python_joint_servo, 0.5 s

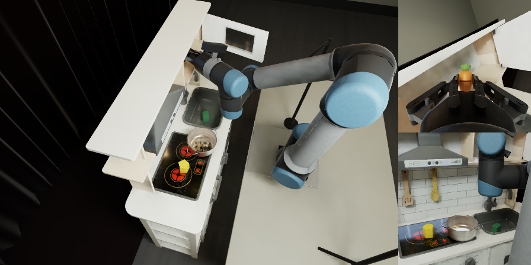R joints -196 -95 131 -206 -111 30, 516 -103 316, 78 -60 -16, -60 -67 -43, 33. Camera 241 659 927, 16 -56 -82, -96 -28 0
arm.servo_j([-3.426, -1.657, 2.291, -3.603, -1.938, 0.519])
arm.gripper.move(0.033)

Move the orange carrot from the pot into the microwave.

arm.servo_j([-3.388, -1.683, 2.258, -3.450, -1.985, 0.625])
arm.gripper.move(0.050)
